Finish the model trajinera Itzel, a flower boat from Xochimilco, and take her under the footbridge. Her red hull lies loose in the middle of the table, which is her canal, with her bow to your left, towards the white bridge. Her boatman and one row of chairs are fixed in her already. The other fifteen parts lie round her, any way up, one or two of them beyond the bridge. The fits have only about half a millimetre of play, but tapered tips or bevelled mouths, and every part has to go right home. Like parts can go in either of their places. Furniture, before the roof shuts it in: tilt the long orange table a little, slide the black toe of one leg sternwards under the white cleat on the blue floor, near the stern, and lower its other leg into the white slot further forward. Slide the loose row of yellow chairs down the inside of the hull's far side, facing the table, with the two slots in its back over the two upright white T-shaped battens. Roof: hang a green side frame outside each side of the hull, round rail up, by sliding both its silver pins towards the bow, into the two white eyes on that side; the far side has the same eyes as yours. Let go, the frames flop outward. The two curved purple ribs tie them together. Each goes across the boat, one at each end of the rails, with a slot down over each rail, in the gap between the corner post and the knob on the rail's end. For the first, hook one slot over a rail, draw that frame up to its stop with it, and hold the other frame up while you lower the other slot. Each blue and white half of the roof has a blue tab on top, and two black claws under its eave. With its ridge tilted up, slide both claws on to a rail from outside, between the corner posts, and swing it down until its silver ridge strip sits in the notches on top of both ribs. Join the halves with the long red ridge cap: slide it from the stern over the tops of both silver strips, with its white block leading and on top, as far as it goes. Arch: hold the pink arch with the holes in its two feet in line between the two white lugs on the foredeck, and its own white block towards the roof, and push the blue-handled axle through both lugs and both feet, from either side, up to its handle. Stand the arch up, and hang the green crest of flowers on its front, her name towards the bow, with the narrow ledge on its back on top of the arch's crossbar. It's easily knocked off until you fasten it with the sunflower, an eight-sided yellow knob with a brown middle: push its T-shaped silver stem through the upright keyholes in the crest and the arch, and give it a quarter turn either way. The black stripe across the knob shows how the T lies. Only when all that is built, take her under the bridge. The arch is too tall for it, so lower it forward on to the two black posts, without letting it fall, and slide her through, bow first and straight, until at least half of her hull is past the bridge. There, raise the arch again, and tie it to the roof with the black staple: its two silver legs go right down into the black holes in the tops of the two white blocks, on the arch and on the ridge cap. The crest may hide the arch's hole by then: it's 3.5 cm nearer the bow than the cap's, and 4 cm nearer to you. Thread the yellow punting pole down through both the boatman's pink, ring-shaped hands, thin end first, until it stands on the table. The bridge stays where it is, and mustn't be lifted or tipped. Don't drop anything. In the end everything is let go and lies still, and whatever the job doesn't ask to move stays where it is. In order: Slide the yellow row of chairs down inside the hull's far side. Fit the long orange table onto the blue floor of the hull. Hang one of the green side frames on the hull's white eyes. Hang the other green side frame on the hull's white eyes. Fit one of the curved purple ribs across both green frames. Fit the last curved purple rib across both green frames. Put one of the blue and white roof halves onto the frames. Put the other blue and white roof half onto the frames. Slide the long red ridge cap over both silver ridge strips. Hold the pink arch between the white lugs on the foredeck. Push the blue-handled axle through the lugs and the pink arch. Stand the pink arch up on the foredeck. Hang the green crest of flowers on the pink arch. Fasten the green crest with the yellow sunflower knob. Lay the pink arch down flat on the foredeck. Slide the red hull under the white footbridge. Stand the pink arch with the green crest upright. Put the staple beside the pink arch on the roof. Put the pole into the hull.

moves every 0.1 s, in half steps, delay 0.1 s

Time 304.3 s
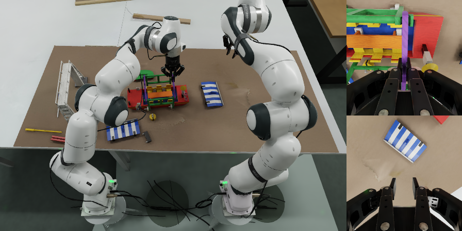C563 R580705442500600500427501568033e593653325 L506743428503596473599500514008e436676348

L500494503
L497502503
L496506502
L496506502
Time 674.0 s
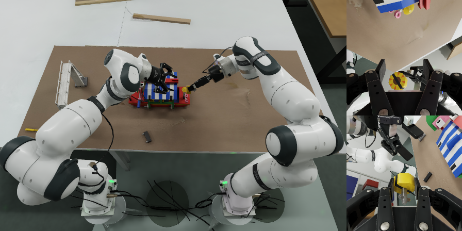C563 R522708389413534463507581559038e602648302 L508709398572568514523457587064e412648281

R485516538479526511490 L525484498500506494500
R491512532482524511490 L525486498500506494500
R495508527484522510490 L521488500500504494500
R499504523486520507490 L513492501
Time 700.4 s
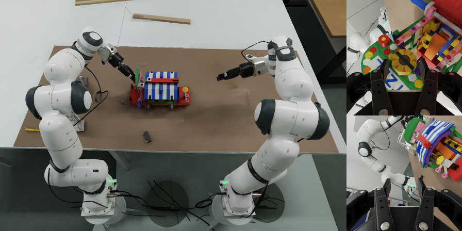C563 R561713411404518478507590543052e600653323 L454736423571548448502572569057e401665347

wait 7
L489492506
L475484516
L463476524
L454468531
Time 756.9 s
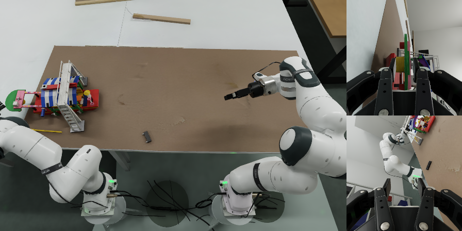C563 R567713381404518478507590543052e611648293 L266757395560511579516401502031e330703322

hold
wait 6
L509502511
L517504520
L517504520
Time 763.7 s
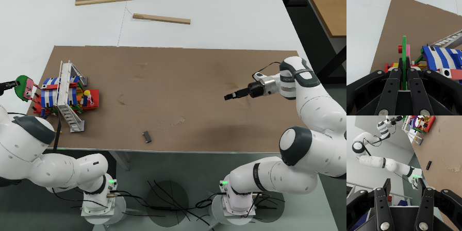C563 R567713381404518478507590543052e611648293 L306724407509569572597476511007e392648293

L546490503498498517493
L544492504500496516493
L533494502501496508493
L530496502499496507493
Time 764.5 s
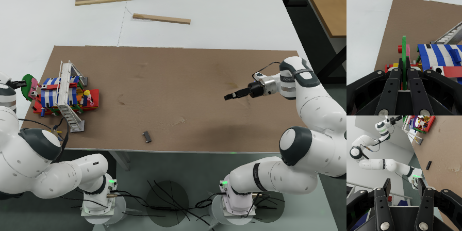C563 R567713381404518478507590543052e611648293 L314723408497570571599493510007e398648284

L527496503500496506493
L523496501
L517496502
L513498501
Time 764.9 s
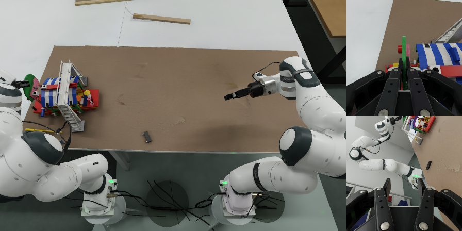C563 R567713381404518478507590543052e611648293 L316723408494570571599498510007e399648282

L509498502498496496493
L509498502498496496493
L509498502500496494493
L507496501500496494493
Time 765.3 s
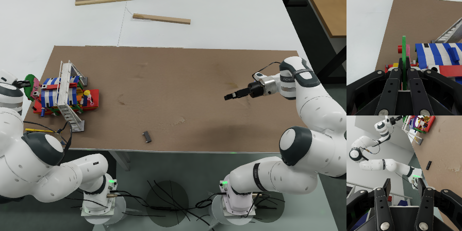C563 R567713381404518478507590543052e611648293 L317723408494571571599498511007e400648282

L504496501
L504496501
L503496503
L503496503
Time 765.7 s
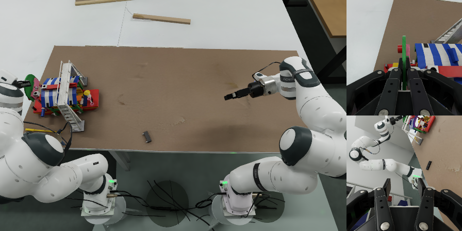C563 R567713381404518478507590543052e611648293 L317723408494571570599497512007e400648281

L503496503
L503496503
L503496503
L503498503
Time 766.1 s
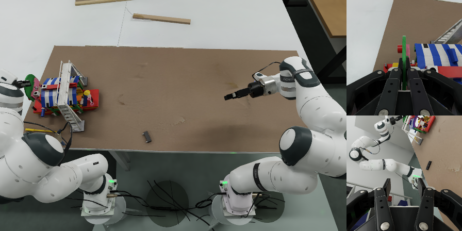C563 R567713381404518478507590543052e611648293 L317723408494571570599496513007e400648281

L503498503
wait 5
L499496501501500501514
L499496501501500501511
L499496501501500501511
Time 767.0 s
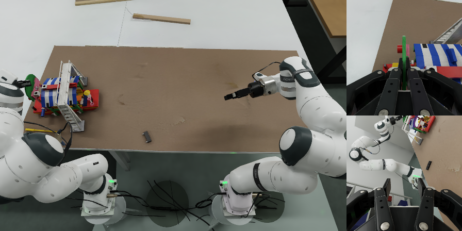C563 R567713381404518478507590543052e611648293 L318722408494571570599496512011e400648281

L497500500
L494504498
L494508498
L494508498
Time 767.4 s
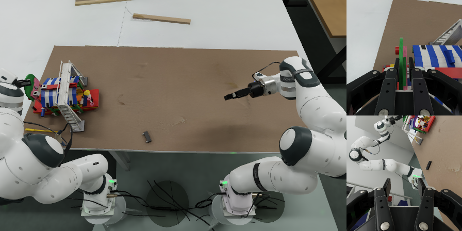C563 R567713381404518478507590543052e611648293 L318721408494570571599496512018e400648281

L494508498
L494508498
L494506498
L493504499
L493502499
R470502498498498490500 L494490489
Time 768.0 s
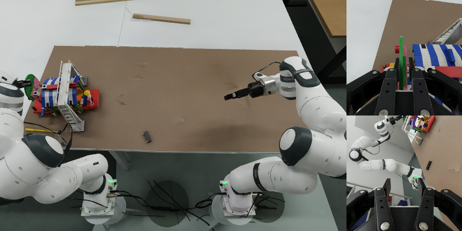C563 R567713381404518478507590543052e611648293 L318722408494570571599496512018e400648280

R442502494494496479500 L497480479
R443500492496496480500 L499478480
R428496487494494476500 L504472477
R423496485493496475500 L510472474
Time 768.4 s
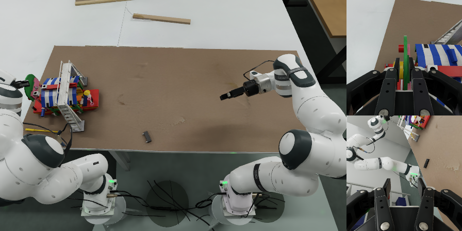C563 R561714381406525475513590542052e610648291 L317721407493570571599496513018e401648280

R412498481491496471500 L514472469
R428500482493496475500 L515476474
R427500483491496474500 L517476472
R425502485493498472500 L518476471
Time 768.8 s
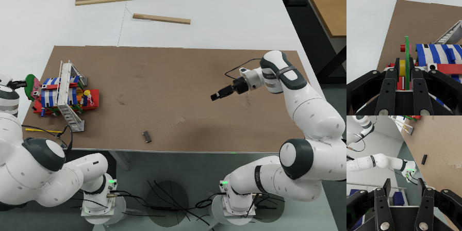C563 R549713379411536471523589540052e610648287 L316717404493569572599497513018e402649277

R414502485491498468500 L517476469
R430502489493498475500 L517480472
R429500490491496474500 L519476466
R426500493491496471500 L520470462
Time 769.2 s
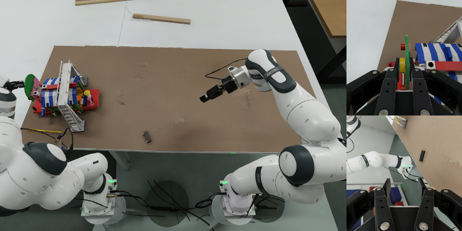C563 R537714377418547468534586538052e608648285 L316714401493569572599497513018e404649274

R416500495491496468500 L521466455
R429500499493496472500 L520470459
R426502502491496471500 L522466448
R424506505490496469500 L527462436
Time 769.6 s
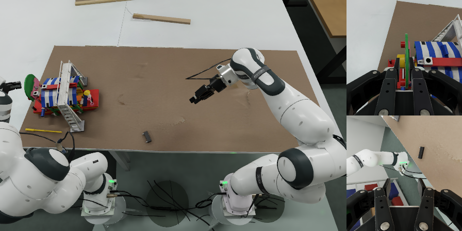C563 R526713374425556464544582537052e606648286 L317710396493569572599496513018e407651270

R412508505489496467500 L528456423
R427508507490496472500 L526462435
R421510508491496471500 L528460429
R418512508488496468500 L529460425
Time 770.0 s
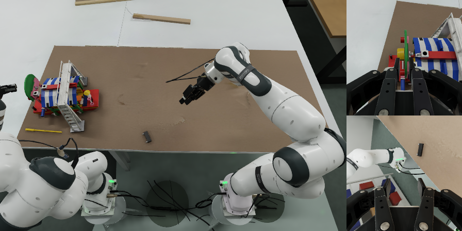C563 R515713372435565461554576536052e603648290 L318704388494569572599496512018e412653264

R408514507488496465500 L529456416e561532455
R427512510490496472500 L524468433e550526467
R426518512491496471500 L524464431
R424524513491496468500 L524464428494500500500
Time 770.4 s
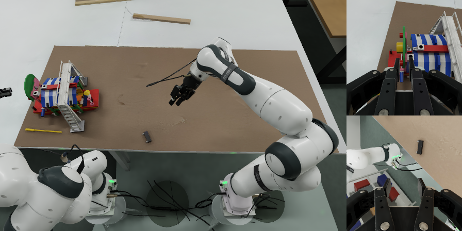C563 R504714371445572457563569535052e597647296 L320698378494568573599496512018e418657258

R417526509488494465500 L525458421493500502500
R408534504486492461500 L525452415494500500500
R407542503485492457500 L523448411494498500500
R418542502485492460500 L519452421494498500500
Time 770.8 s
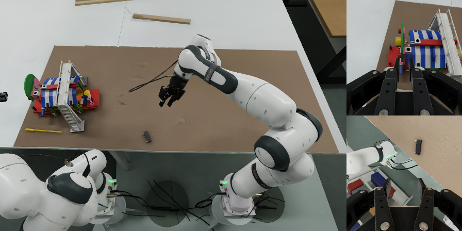C563 R492718370458578454572560536052e589648304 L323692369494569573599496511018e425661254

R422550503483492459500 L515460428493498499500
R427558504483492459500 L513466437493500499500
R437556505485492460500 L510474447493500499500
R441566506485492460500 L506482463493498499500
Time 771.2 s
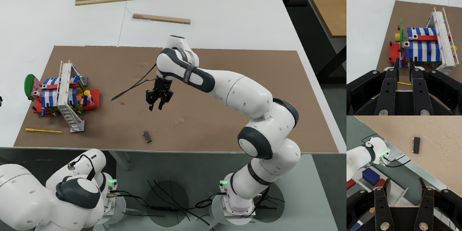C563 R482724369472582450580549536052e579652314 L325686360494568573599497511018e429664251

R444574506485492457500 L504492474493498499500
R449574506485492460500 L503498481493498499500
R454582507485492460500 L502500486493498499500
R459590507486494461500 L502500486493498499500
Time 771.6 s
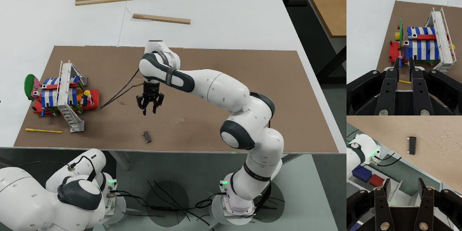C563 R474735368491583445586534537052e566660325 L325684357494568573599497511018e430666250

R465594506488494460500e410608581 L502500486493498499500
R473572506490496469500 L501498487
R475572504490496469500 L501496490
R479572506488496468500 L501498496
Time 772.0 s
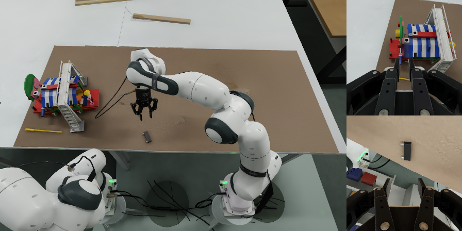C563 R469748368506581442590521539052e555671333 L325684356494570571599497512018e431666250

R478582504488494465500
R479570503490496472500
R477574499490496472500
R483568495491496474500
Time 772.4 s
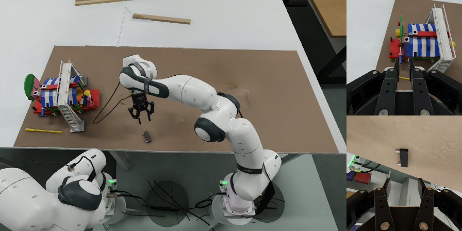C563 R467758368518577439591511540052e547683339 L326684355494571570599497512018e431666250

R486562495491496476500
R487550497495496482500
R493542493495498485500
R499534492496498489500
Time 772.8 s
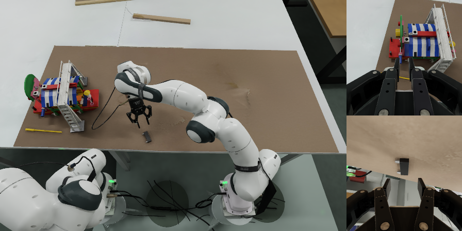C563 R465767366526573437591504542052e541695342 L326684355494571570599497512018e431666250

R504528490496500489500
R505522488498500490500
R505516491497500492500
R506516490498500493500
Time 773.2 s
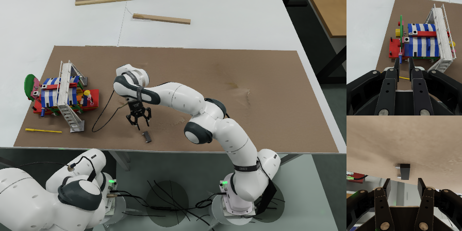C563 R464771365528572437591502542052e539698342 L326684355494571570599497512018e431666250

R508518488498500493500
R510520485498500493500
R510524482498500493500
R510520485
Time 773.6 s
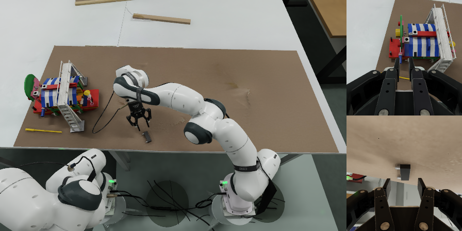C563 R465772364529572437590501543052e539699342 L326684355494571570599497512018e431666250

R508516488
R507510493
R505506494
R507506495
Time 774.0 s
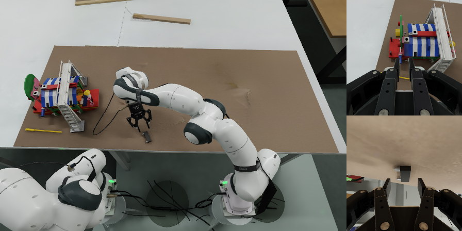C563 R465774363530571436590501543052e538699342 L326684355494571570599497512018e431666250

R507506495
R505506494
R504504496
hold
hold
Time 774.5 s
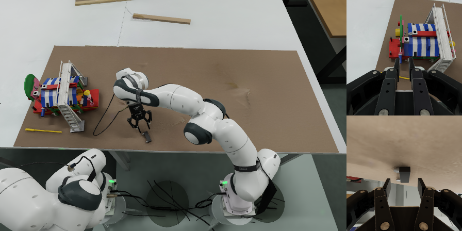C563 R466775363530571436590500543052e538699342 L326684355494571570599497512018e431666250

hold
hold
hold
hold
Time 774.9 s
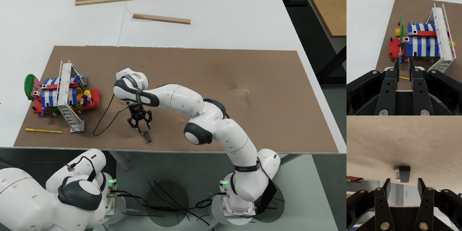C563 R466774363531571436590499543052e539698342 L326684355494571570599497512018e431666250

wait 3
R502510491
R506516484
R507516483
R509514481
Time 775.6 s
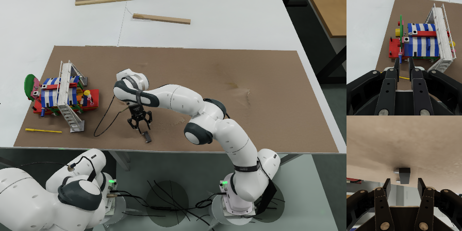C563 R466776362530571436591499542052e539697341 L326684355494571570599497512018e431666250

R510512482
R510510485
R510510485
R509508487
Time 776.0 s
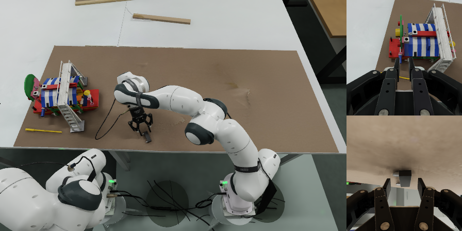C563 R467778360531571437591498542052e539695340 L326684355494571570599497512018e431666250

R508510485
R508508485
R506508487
R504504490
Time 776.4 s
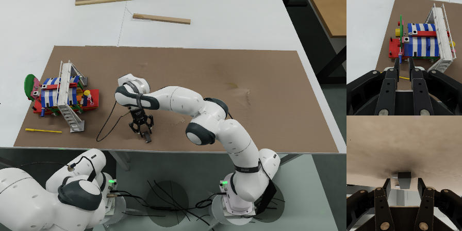C563 R468780358531571437591497541052e540693340 L326684355494571570599497512018e431666250

R502500494
R501498496496498504500
R500498497498498506500
R500498497498498506460
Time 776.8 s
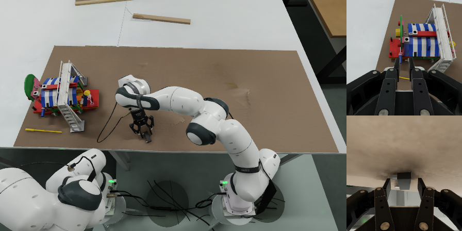C563 R469781357531571437591497542052e540692339 L326684355494571570599497512018e431666250

R500498497497498503460
R500496497497500503460
R497498497497500503463
R497498497497500500478
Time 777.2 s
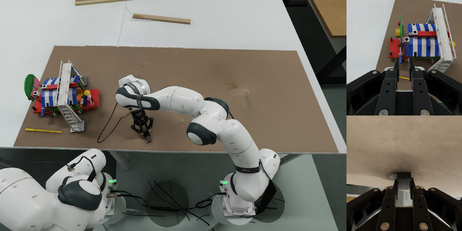C563 R469781357531571437590499543022e540691339 L326684355494571570599497512018e431666250

R497498497497502500478
R496500499497502500478
R497500500
hold
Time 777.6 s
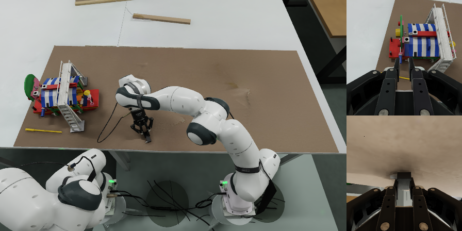C563 R469780357530571436590500543022e540691339 L326684355494571570599497512018e431666250

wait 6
R500486500
R500470500
R500440503494510495490
R502416504490520491490
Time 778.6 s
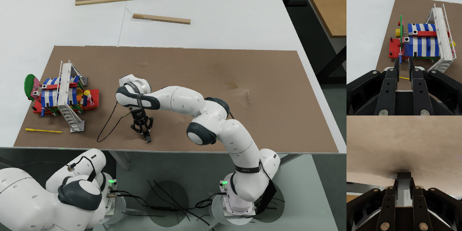C563 R469779357530570435591500542022e541691339 L326684355494571570599497512018e431666250

R503404508486532485490
R506404511482540481490
R506414511482542478490 L517490523
R505422510480542477490 L534482546
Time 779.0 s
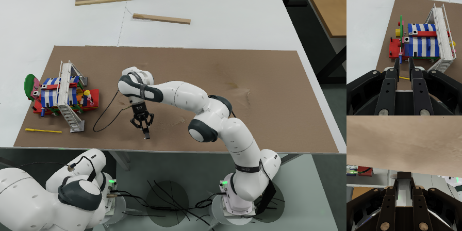C563 R469767358523563426596498528022e543691342 L326684356494571571599497512018e431666250

R503442505485534481490 L538482550
R503450503486530482490 L546480560
R503452500489528482490 L551478563
R504450498489528482490 L555474570500496497500
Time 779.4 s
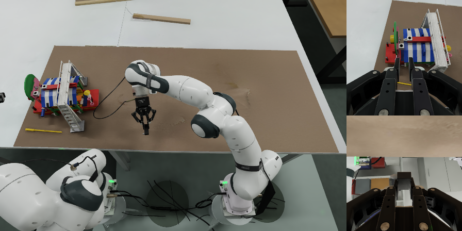C563 R469759360513554417599492511022e547691345 L331681363494570571599498510018e431665251

R505458497492522485490 L543480554500494497500
R508456497490522484490 L548482551498494493500
R510454495489526482490 L553482552498494490500
R511450494486528482490 L565480560498494487500
